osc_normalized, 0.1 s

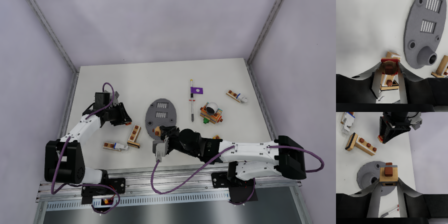R 179 23 195, 50 81 -30, 62 -9 78, 31. L 307 196 82, 48 -41 -78, -1 -89 46, 31. Camera -179 4 974, 50 -2 -86, -6 -100 -1

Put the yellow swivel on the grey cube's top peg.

[0.000, 0.000, 0.000, 0.000, 0.000, 0.000, 1.00, 0.028, 0.044, -0.025, 0.096, -0.010, -0.028, 1.00]
